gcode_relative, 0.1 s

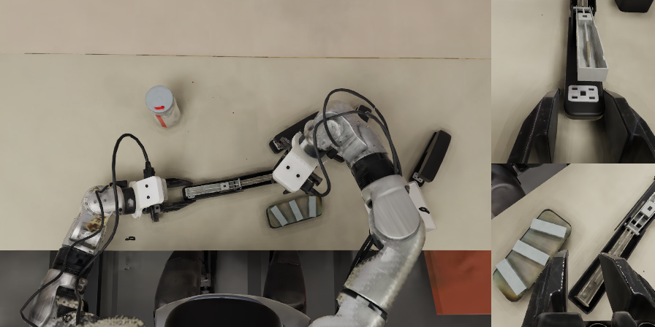R 248 -90 77, -50 38 -78, 60 80 1, 24. L 228 84 10, 19 -88 -43, -98 -22 1, 29. Camera 153 -2 855, 16 -3 -99, 3 -100 3

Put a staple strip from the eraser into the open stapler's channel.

T1 G91 G1 X-3.1 Y1.0 Z-1.2 A-0.1 B-0.3 C4.3 S22.8
T2 G91 G1 X0.0 Y0.0 Z0.0 A0.0 B0.0 C0.0 S0.0
